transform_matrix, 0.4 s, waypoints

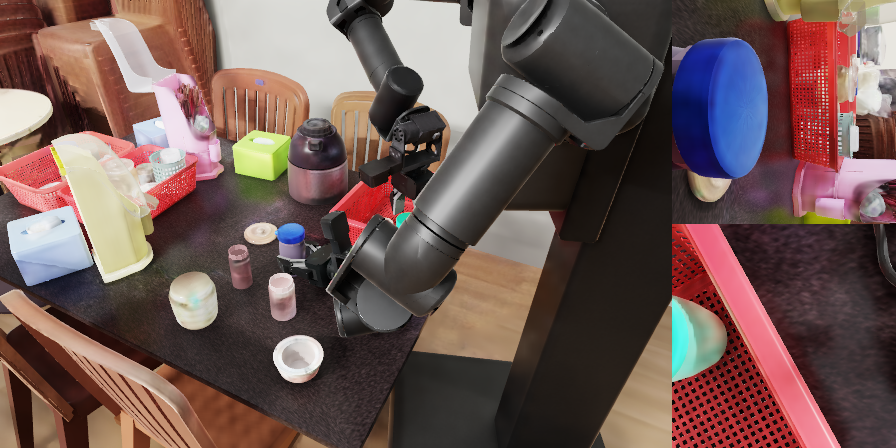R 132 -120 107, -1 -1 -100, 65 -76 0, 71. L 381 -42 42, 85 -49 -21, -50 -87 0, 56. Camera 169 759 700, 12 -81 -57, -99 -14 0
right matrix: 0.762 0.647 -0.009 0.132 0.647 -0.762 -0.010 -0.120 -0.013 0.001 -1.000 0.107; gripper: 0.071
left matrix: 0.181 -0.500 0.847 0.381 -0.106 -0.866 -0.489 -0.042 0.978 -0.002 -0.210 0.042; gripper: 0.056

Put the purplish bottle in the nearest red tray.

right matrix: 0.401 0.916 0.000 0.261 0.916 -0.401 -0.001 -0.077 -0.001 0.000 -1.000 0.134
left matrix: 0.181 -0.501 0.847 0.381 -0.107 -0.866 -0.489 -0.042 0.978 -0.002 -0.210 0.042; gripper: 0.043
